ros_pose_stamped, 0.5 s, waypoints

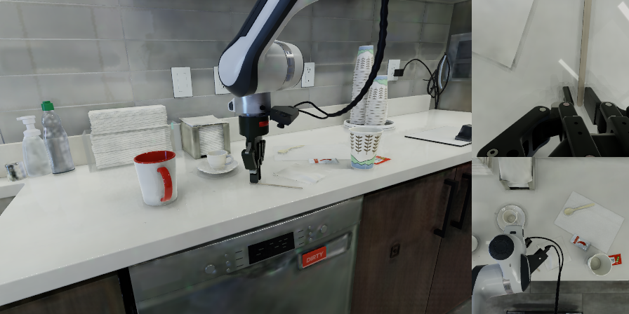R 619 98 20, -1 0 -100, -71 70 1, 21. Camera 38 400 280, 88 -37 -30, -40 -91 -5
pose: {position: {x: 0.6191, y: 0.0978, z: 0.0202}, orientation: {x: 0.386, y: -0.923, z: -0.001, w: 0.007}}
gripper: {position: 0.0207}

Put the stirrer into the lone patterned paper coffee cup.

pose: {position: {x: 0.6172, y: 0.1016, z: 0.0171}, orientation: {x: 0.386, y: -0.923, z: -0.002, w: 0.005}}
gripper: {position: 0.0214}
